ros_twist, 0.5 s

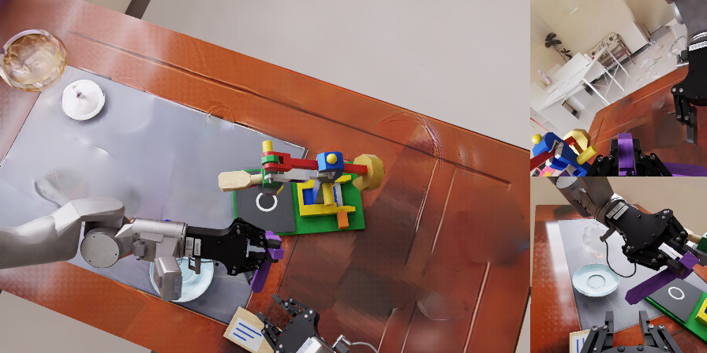R 234 -17 129, 38 86 -34, 93 -36 11, 30. L 315 12 181, 25 -97 -6, -79 -17 -59, 16. Camera 149 -37 1093, 29 11 -95, 35 -94 0

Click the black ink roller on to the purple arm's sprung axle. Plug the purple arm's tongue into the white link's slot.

right_twist: {linear: {x: 0.000, y: -0.001, z: 0.000}, angular: {x: 0.00, y: 0.00, z: 0.00}}
right_gripper: {position: 0.030}
left_twist: {linear: {x: 0.062, y: -0.034, z: -0.018}, angular: {x: 0.81, y: -0.96, z: -0.47}}
left_gripper: {position: 0.000}
